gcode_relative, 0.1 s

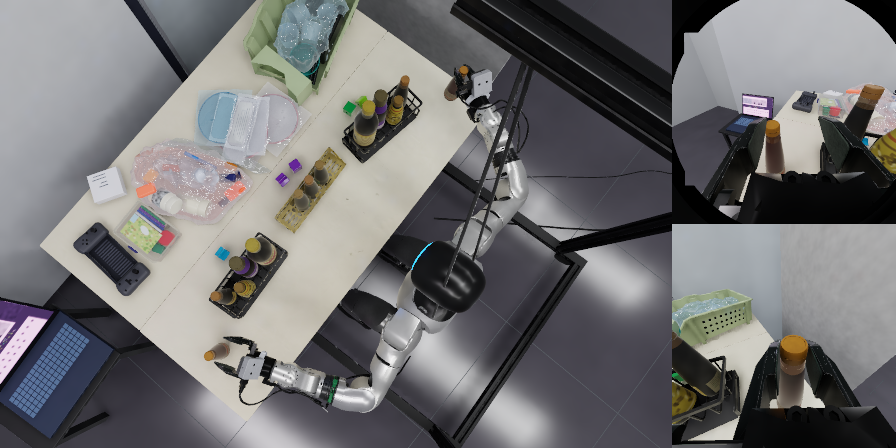R 278 -513 190, 85 -51 -14, -52 -86 1, 24. L 304 446 184, 94 34 -4, 34 -94 4, 59. Camera 157 174 1410, 10 -12 -99, -78 -62 0

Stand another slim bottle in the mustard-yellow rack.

T1 G91 G1 X0.0 Y0.0 Z0.0 A0.0 B0.0 C0.0 S0.0
T2 G91 G1 X-0.6 Y3.6 Z-1.7 A0.1 B0.3 C0.5 S59.5
